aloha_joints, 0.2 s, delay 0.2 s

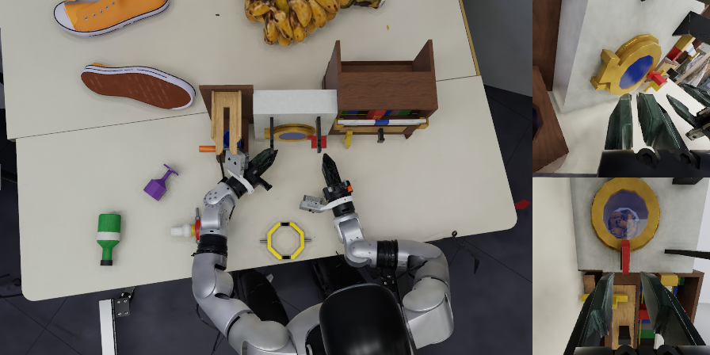R joints -36 -28 69 -10 -42 67 -17, 353 -68 80, 99 10 0, 0 3 100, 29. L joints -48 37 -40 37 -71 9 -41, 397 45 77, 54 -83 -12, -70 -53 49, 8. Camera 140 118 1106, 19 -4 -98, -21 -98 0
[-0.845, 0.649, -0.696, 0.652, -1.242, 0.161, -0.713, 0.09, -0.620, -0.488, 1.213, -0.182, -0.739, 1.166, -0.301, 0.35]

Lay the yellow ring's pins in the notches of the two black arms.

[-0.727, 0.855, -0.756, 0.345, -1.164, 0.195, -0.613, 0.33, -0.457, -0.870, 1.112, -0.508, -0.630, 0.853, -0.373, 0.43]
